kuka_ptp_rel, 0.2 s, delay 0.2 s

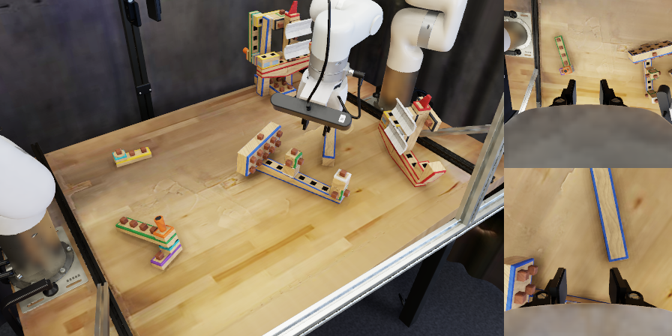R joints 24 4 -8 57 -10 63 -11, -74 -127 123, 19 -14 -97, -85 -52 -9, 44. L joints 196 27 -190 80 -5 107 90, -1 240 451, 0 0 -100, 11 -99 0, 30. Camera -679 499 700, 63 -45 -64, -58 -82 0

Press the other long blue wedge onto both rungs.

R: PTP_REL {A1 -0.06, A2 1.47, A3 0.57, A4 -2.95, A5 -1.56, A6 1.40, A7 -3.27}
R: GRIP(41.5)
L: GRIP(31.2)
